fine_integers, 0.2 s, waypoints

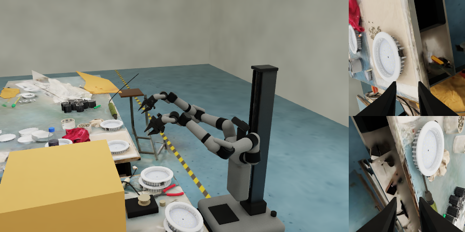R 607 -384 104, 74 -7 -66, 63 -24 74, 27. L 647 -4 101, 64 -38 -67, -66 18 -73, 26. Base. Camera 1018 1723 845, -28 -90 -34, -96 30 0
60662,-38436,10362,19545,14778,8125,2663,64699,-446,10141,-14809,21322,-10523,2631,0,0,0

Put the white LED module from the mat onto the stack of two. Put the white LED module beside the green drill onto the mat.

60661,-38443,10368,19539,14759,8138,2617,64695,-445,10144,-14809,21321,-10529,2672,969,111,0
